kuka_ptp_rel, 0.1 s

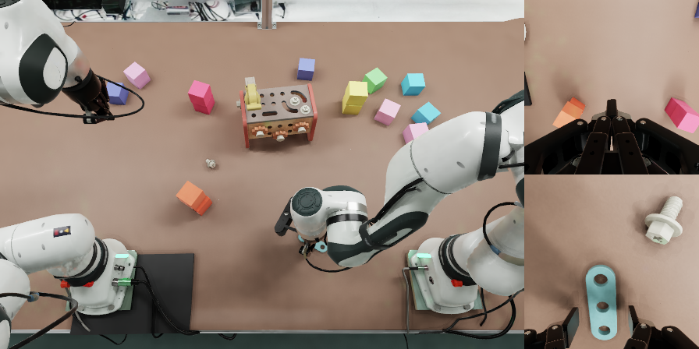R joints 35 18 40 -146 -15 147 29, 59 -139 21, -11 -19 -98, 87 -49 0, 58. L joints 14 -44 -26 -145 -18 104 -92, 331 422 341, 0 0 -100, 100 1 0, 1. Camera -87 27 1040, 35 0 -94, 0 -100 0

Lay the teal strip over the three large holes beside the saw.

R: PTP_REL {A1 0.09, A2 0.10, A3 -0.12, A4 -0.02, A5 -0.11, A6 0.10, A7 0.08}
R: GRIP(57.7)
L: GRIP(0.0)
